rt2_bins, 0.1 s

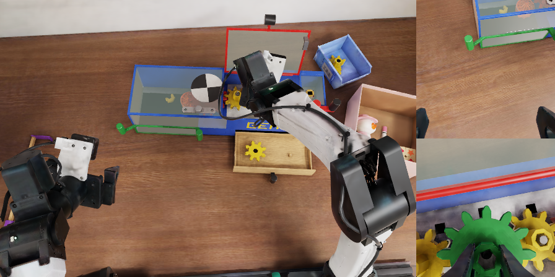R 456 -129 113, 56 -18 -81, -30 -95 0, 20. L 247 250 215, 67 -18 -72, -25 -97 1, 84. Camera 28 23 885, 37 -1 -93, -5 -100 -1

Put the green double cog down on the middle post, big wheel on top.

0 128 128 126 128 128 128 236 128 128 128 128 128 128 37
